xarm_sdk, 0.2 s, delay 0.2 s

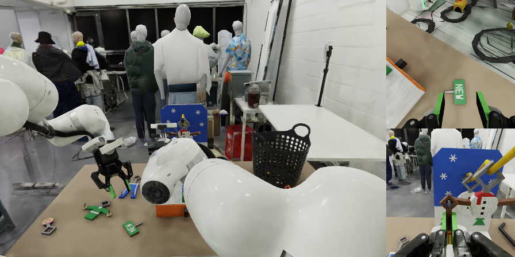R 506 91 263, 100 4 -4, 4 -100 1, 8. L 381 249 137, -54 -47 -70, -66 75 1, 48. Camera -309 -14 611, 94 1 -34, 1 -100 -2
right.set_servo_cartesian([505.5, 91.3, 263.2, 159.9, -87.6, 22.3])
right.set_gripper_position(88)
left.set_servo_cartesian([380.5, 249.0, 137.3, 179.4, -45.8, -138.6])
left.set_gripper_position(495)

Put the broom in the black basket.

right.set_servo_cartesian([483.3, 89.3, 265.9, 158.4, -87.7, 23.5])
right.set_gripper_position(4)
left.set_servo_cartesian([380.4, 248.8, 137.3, 179.4, -45.8, -138.6])
left.set_gripper_position(491)
